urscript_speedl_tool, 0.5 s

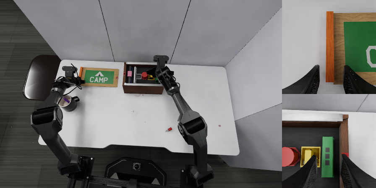R 105 818 472, 1 84 55, 100 1 -3, 30. L -413 928 475, -3 83 55, 100 5 -3, 31. Camera 996, 0 93 38, 100 0 0

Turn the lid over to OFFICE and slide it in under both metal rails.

speedl(in_tool([0.000, 0.000, 0.000, 0.00, 0.00, 0.00]), a=5) # right
rq_move(177) # right
speedl(in_tool([0.000, 0.000, 0.014, 0.00, 0.00, 0.00]), a=5) # left
rq_move(173) # left
